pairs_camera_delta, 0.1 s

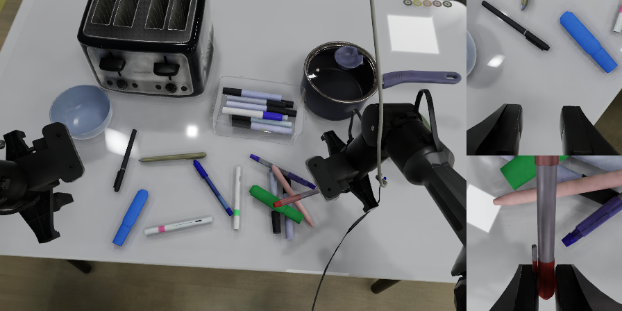R 192 57 663, -13 47 87, -39 -83 39, 10. L -274 49 537, 4 12 99, 38 92 -13, 25. Camera 692, 0 -42 -91

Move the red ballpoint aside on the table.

R: position x=+2 y=-3 z=-10 rotation rx=+0.2 ry=+0.5 rz=-0.3 grip=-10 | L: position x=+0 y=+0 z=+0 grip=+1
